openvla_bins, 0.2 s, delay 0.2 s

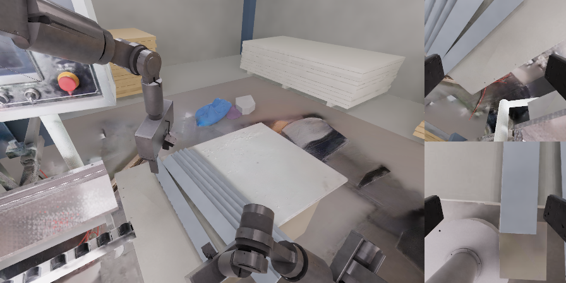R -12 367 597, -25 52 82, 82 -34 46, 94. L -169 53 659, -11 70 71, -17 69 -70, 94. Base. Camera 746, 0 -81 -59

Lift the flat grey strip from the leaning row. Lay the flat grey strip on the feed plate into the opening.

128 128 128 128 128 128 254 128 128 128 128 128 128 254 136 129 125
